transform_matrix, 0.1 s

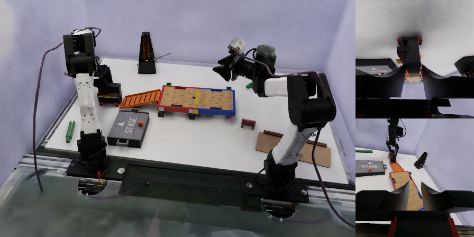R 345 -80 260, 46 89 3, 82 -43 39, 33. L 405 387 78, 5 -15 -99, 100 3 5, 44. Camera -714 -79 863, 77 11 -63, 14 -99 0
right matrix: -0.356 0.815 0.457 0.345 0.154 -0.431 0.889 -0.080 0.922 0.387 0.028 0.260; gripper: 0.033
left matrix: -0.026 0.998 0.050 0.405 0.988 0.033 -0.148 0.387 -0.150 0.046 -0.988 0.078; gripper: 0.044

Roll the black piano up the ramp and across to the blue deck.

right matrix: -0.356 0.816 0.455 0.345 0.153 -0.429 0.890 -0.080 0.922 0.387 0.028 0.260; gripper: 0.034
left matrix: -0.026 0.998 0.050 0.405 0.988 0.033 -0.149 0.387 -0.150 0.045 -0.988 0.078
